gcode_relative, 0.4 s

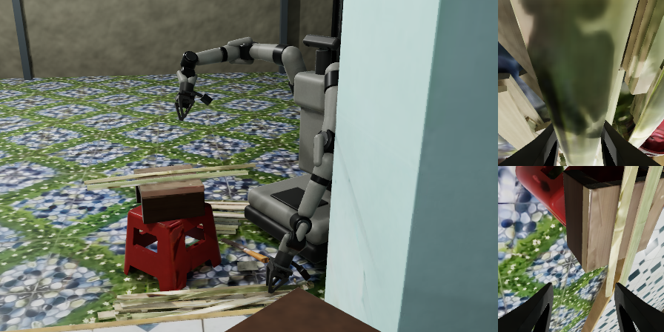R 445 -307 537, 38 38 -84, 17 87 47, 47. L 436 293 68, 48 -2 -88, 37 91 19, 32. Camera 1286 1455 1032, -52 -78 -34, -84 55 0

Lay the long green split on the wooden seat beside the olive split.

T1 G91 G1 X0.0 Y0.0 Z0.0 A0.0 B0.0 C0.0 S47.7
T2 G91 G1 X0.7 Y-0.8 Z16.5 A0.0 B-0.1 C-0.1 S0.0
